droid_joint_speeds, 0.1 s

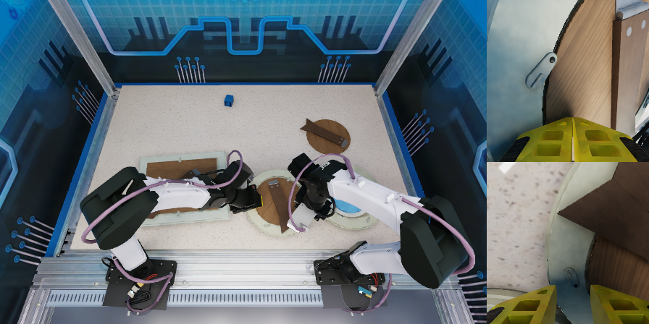R joints 32 79 45 -57 1 -111, 170 -197 45, -1 -2 -100, 58 81 -2, 23. L joints -48 100 48 -2 20 -63, 200 -42 31, 7 -64 -76, 5 -76 65, 0. Camera -108 4 844, 50 0 -87, 0 -100 0

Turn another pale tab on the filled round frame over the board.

[-0.01, 0.04, -0.04, 0.09, 0.00, -0.01, 0.76, -0.02, 0.01, 0.04, -0.07, -0.04, 0.00, 1.00]
